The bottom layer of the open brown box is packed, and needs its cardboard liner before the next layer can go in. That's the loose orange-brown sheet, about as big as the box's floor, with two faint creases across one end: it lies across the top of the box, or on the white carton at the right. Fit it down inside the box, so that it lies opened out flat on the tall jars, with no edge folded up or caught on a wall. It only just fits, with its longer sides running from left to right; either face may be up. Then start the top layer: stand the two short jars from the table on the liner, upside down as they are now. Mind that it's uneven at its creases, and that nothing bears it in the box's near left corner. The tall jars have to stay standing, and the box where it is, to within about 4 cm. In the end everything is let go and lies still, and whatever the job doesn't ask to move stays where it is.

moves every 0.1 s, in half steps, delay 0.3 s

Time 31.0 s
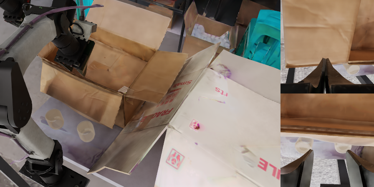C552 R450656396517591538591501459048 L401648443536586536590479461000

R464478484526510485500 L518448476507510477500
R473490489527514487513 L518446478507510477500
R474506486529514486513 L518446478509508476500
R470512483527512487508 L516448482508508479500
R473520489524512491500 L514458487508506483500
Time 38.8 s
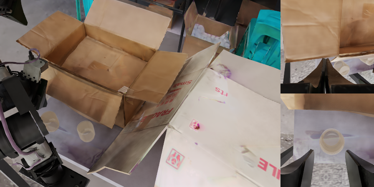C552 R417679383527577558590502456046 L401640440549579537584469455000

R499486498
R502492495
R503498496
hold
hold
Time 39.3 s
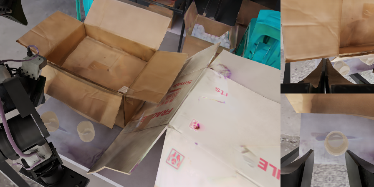C552 R415676384525576561589506456046 L401640440549579537584469455000

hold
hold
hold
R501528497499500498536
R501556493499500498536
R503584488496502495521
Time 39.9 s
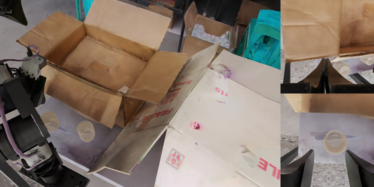C552 R416676384525576560589505456046 L401640440549579537584469455000

R499600489497502495500
R494598501
R493586508507502501500
R493568512509502505500
R490556516509500505500
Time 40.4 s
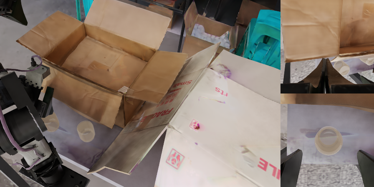C552 R417687380528578556590499456082 L401640440549579537584469455000

R492548515509500505500
R494548511508500503500
R499544507505500502500
R501538506
R502530504
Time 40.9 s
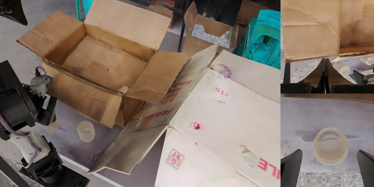C552 R417698381528578557589500455082 L401640440549579537584469455000

R503528501
R504532498
R505534496
R506536495
R506528495
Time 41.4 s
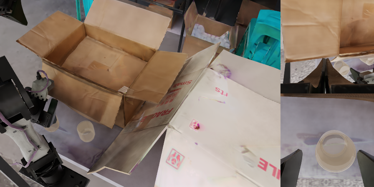C552 R416702382527577558589502455082 L401640440549579537584469455000

R506522495
R506518493
R507518492
R509518491
R509514491
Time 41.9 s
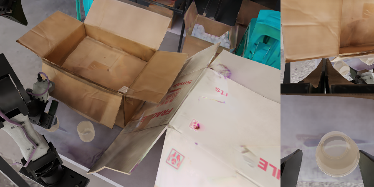C552 R415705383527577558589503455082 L401640440549579537584469455000

R504506498
hold
hold
hold
hold
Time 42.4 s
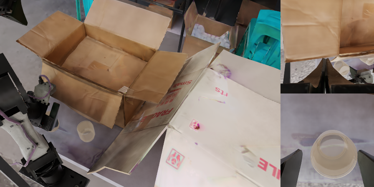C552 R416707382527577558589502455082 L401640440549579537584469455000

hold
R506514495497500495500
R510526493495500494500
R512532492495500494500
R511528495
R503514501
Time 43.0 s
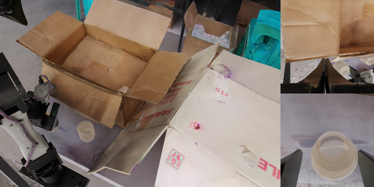C552 R417708382528577558589501455082 L401640440549579537584469455000

R501504506
R497498508
R500498504
R502498504501502502464
R503500501501502502464
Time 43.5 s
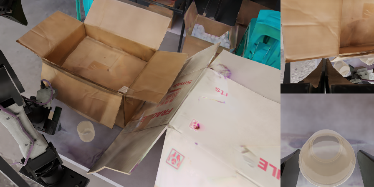C552 R418712380530577556590497456082 L401640440549579537584469455000

R503500501500502500479
R501500502500502500490
R502500499500502500490
R502500499500500500489
R498474496
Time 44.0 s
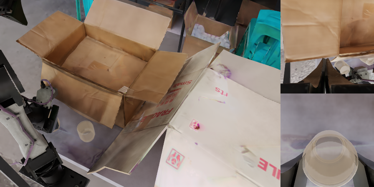C552 R418712381529577557590498456057 L401640440549579537584469455000

R496450491
R496412491
R492386493
R494368492
R501362484494500496490
R511360477490500494490
R516360473489500490490
R534368478487500491490
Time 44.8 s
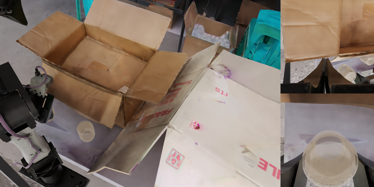C552 R416694383527575560589504455057 L401640440549579537584469455000

R549372486489500490490
R573382496489500492490
R585388507489496494490
R586396515489490496490
R581396522491484500490
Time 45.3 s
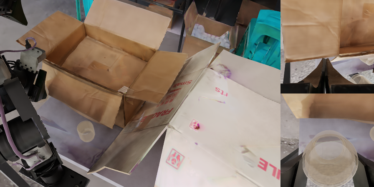C552 R419667385530575560588503453057 L401640440549579537584469455000

R565416525492480502490
R553432528493480503490
R540454530493478503490
R539472537494478505490
R543476544496480506490
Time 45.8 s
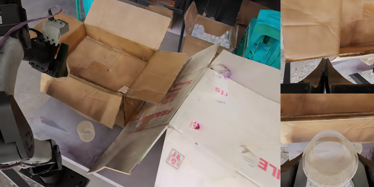C552 R440648392536575556585499447057 L401640440549579537584469455000

R543476555501482506490
R520474548507482506490
R520472557511482506490
R529470566514482507490
R548470579516486506490
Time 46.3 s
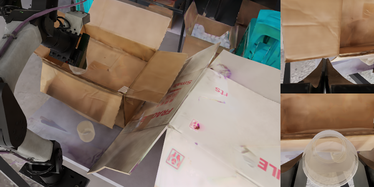C552 R454647397535580549586494449057 L401640440549579537584469455000

R532470569518486505490
R531468570518484505490
R534466577520484504490
R552466586520486504490
R537468573519488502490
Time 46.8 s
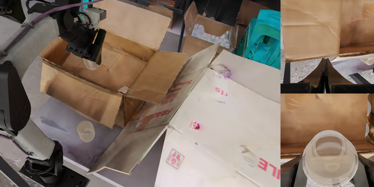C552 R464648404533581548586494450057 L401640440549579537584469455000

R534468572519486502490
R538466575519486502490
R553466585519488502490
R540470572517488503490
R537478569517488503490
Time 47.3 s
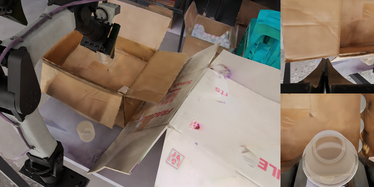C552 R475649413532581548587495451057 L401640440549579537584469455000

R538482571517486503490
R542482575519486502490
R539504568518488500490
R526522561516488501490
R511540552518488500490
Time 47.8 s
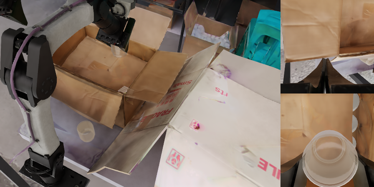C552 R485650420532582548587495451057 L401640440549579537584469455000

R501558544516488501490
R494552534515488504490
R494542538517490503490
R497532541520490500490
R496532539520490500490
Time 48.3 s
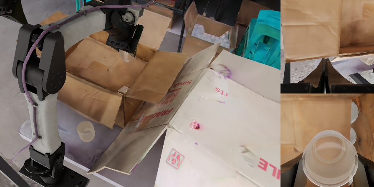C552 R492660425532581549587495451057 L401640440549579537584469455000

R493530537518490500490
R494522538518490500490
R496514537518490500490
R496508537516490501490
R493506537514490502490
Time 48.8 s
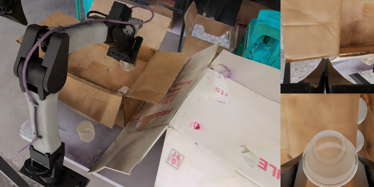C552 R492672424531581549587496452057 L401640440549579537584469455000

R492504535514490502490
R489506529512492503490
R489508527512492503490
R489508529512492503490
R489502529512492503490
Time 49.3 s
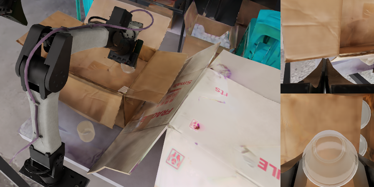C552 R493676426532580550588495452057 L401640440549579537584469455000

R490496531512492503490
R489492529513490505490
R489492529513492505490
R489492527512492503490
R490492527512492503490
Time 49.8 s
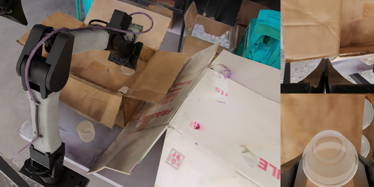C552 R493678425532580550588495452057 L401640440549579537584469455000

R491494522511492504490
R491496518506494504490
R494498510504496503490
R496500506
R499496503
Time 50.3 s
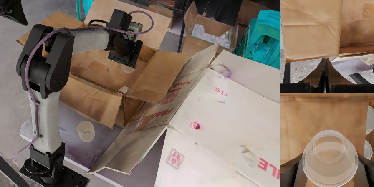C552 R492677428530578555589499454057 L401640440549579537584469455000

R501496502
R501496502
R501496502
R501496502
R501496502
R501496502
R503496501
R503496501
R503496501
R501504502
R503510501
R503514501
R502516499
R500514500499500498523
R499514498500500500523
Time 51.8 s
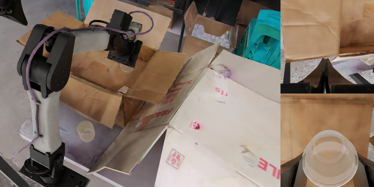C552 R491678429528578556589500455057 L401640440549579537584469455000

R499514494498500501518
R498516492
R495518489
R495518489
R496518491
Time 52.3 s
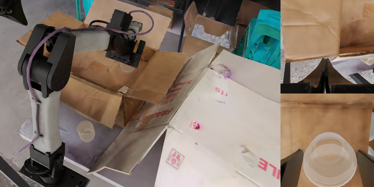C552 R492678430529577557589500455079 L401640440549579537584469455000

R494474487
R494426487
R493382486
R493344486
R480346463501502497500
R465362439499504498500
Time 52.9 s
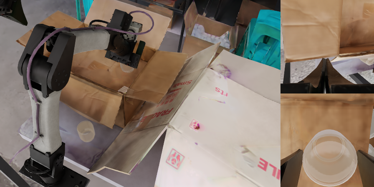C552 R492676430528578556589500455079 L401640440549579537584469455000

R450408413499508498500
R444440405499512498500
R439468398501516497500
R454480422499514498500
R459482427503516496500
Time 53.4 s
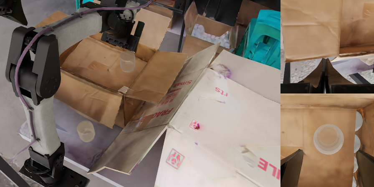C552 R491655427530575559589500455079 L401640440549579537584469455000

R461478426506518495500
R451480415508520494500
R466468437512518492500
R469466439514518491500
R469474433512520492500
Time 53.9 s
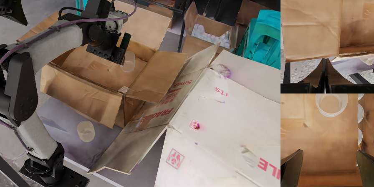C552 R479655410533576556587499450079 L401640440549579537584469455000

R458480420512522492500
R469476435512520492500
R472478431510520493500
R470488421506522495500
R458496407504522494500
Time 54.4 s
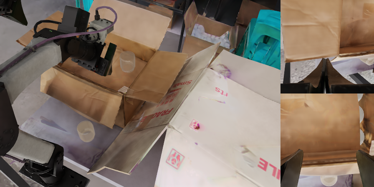C552 R470653399539571558584499445079 L401640440549579537584469455000

R468494418502520495500
R473500415502524495495
R474510411502526495495
R466518399502526495500
R469528402503532492500
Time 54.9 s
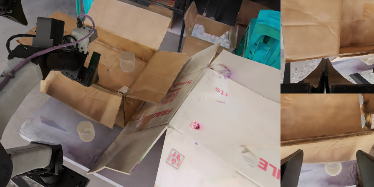C552 R461650389545566561581500441078 L401640440549579537584469455000

R480542406504538489500
R496542420501538488500
R509552430505542487500
R516556440510544484500
R516554448508540483500
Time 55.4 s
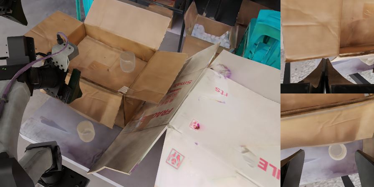C552 R449656377549563560577501437075 L401640440549579537584469455000

R519554456512538483500
R521558464513540481500
R519558465513536481500
R522558472513532481500
R525554477518530483500
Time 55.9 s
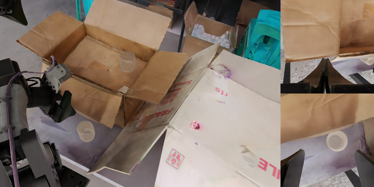C552 R445669370560560553566500425075 L401640440549579537584469455000

R525538484519524484500
R522530499521516488500
R523524507521508492500
R524522509515504491500
R521508508511502490500
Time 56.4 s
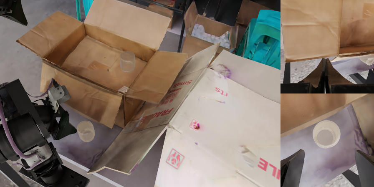C552 R446686365572556541553494415075 L401640440549579537584469455000

R522504509508502489500
R525502506506500489500
R529504500502500486500
R528502498499498485500
R526500499499498485500
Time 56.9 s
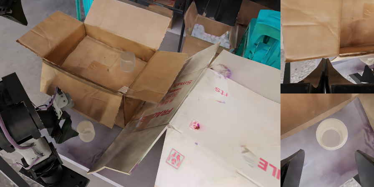C552 R446692367572555543550502414075 L401640440549579537584469455000

R528500498501500484500
R528500498499500485500
R527496496499500485500
R524490495499500485500
R522486494499500485500
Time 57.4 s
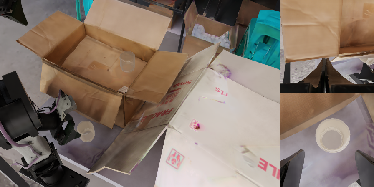C552 R447696367571555544551502414075 L401640440549579537584469455000

R524486491499502483500
R524484489499502483500
R524484489499502483500
R522484490499502485500
R519488489497502488500
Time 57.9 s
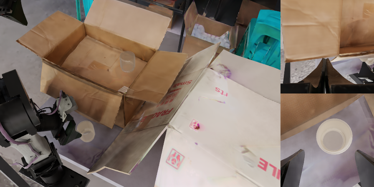C552 R447697368571555544551503414075 L401640440549579537584469455000

R515494489497502493500
R509496491
R506498493
R502500495
hold
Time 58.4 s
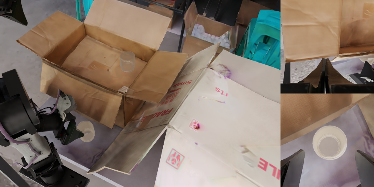C552 R450695367575550544551499414075 L401640440549579537584469455000

hold
hold
hold
hold
hold
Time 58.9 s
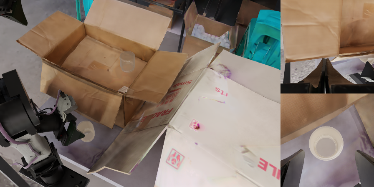C552 R451695367575549543551498414075 L401640440549579537584469455000

R503524505
R507544510
R503542512
R496542524504496505500
R491542528505494506500
R493544528505494506500
